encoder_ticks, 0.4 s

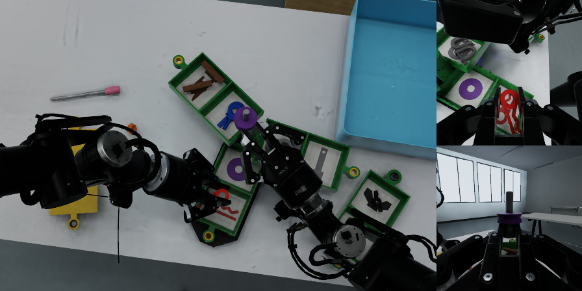R joints 40 -18 0 66 56 53 10, 431 -23 198, 66 72 19, 74 -67 0, 21. L joints -89 20 34 -83 -94 1 25, 316 5 116, -4 -71 -70, -97 -15 20, 26. Camera 174 -2 1019, 25 3 -97, 11 -99 0
2508,1839,2049,2803,2687,2654,2158,21,1031,2279,2430,1100,979,2054,2333,26

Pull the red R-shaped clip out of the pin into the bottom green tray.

2508,1839,2049,2803,2687,2654,2158,0,1124,2220,2415,1193,1023,2034,2344,0
